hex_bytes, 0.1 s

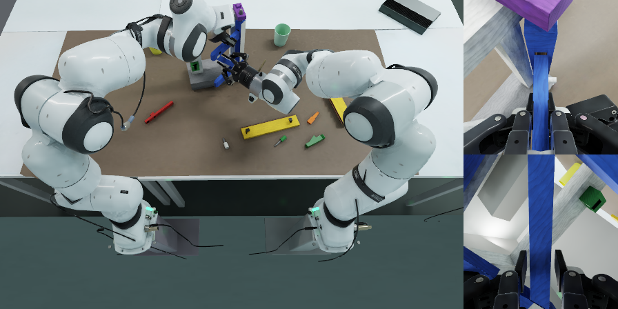R -38 828 770, -76 1 65, -51 62 -60, 32. L -12 773 805, 36 82 44, 77 1 -63, 17. Camera 1034, 0 92 40, 100 0 0

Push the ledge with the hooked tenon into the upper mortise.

800800800800800800A23800800800800800800FEF
